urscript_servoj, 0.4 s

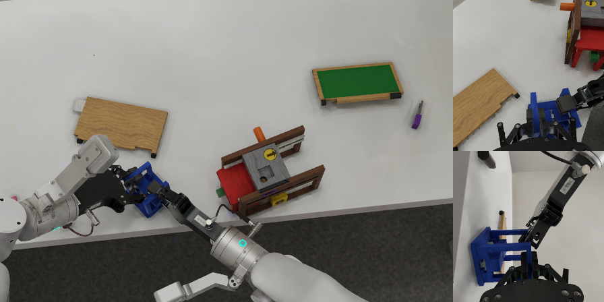R joints 42 -8 -95 -25 -28 -1 -41, 551 163 70, 70 71 0, -1 1 100, 5. L joints -47 38 62 -47 -38 -1 -45, 579 200 68, 46 -67 -58, -84 -54 -4, 8. Camera 193 89 1060, 38 -5 -92, -12 -99 0
servoj([0.7410, -0.1331, -1.6531, -0.4407, -0.4924, -0.0160, -0.7101]) # right
rq_move(235) # right
servoj([-0.8195, 0.6648, 1.0874, -0.8235, -0.6668, -0.0158, -0.7879]) # left
rq_move(228) # left

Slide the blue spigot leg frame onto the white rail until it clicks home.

servoj([0.7423, -0.1333, -1.6471, -0.4523, -0.4897, 0.0037, -0.7050]) # right
rq_move(171) # right
servoj([-0.8148, 0.6647, 1.0865, -0.8295, -0.6653, -0.0153, -0.7821]) # left
rq_move(185) # left
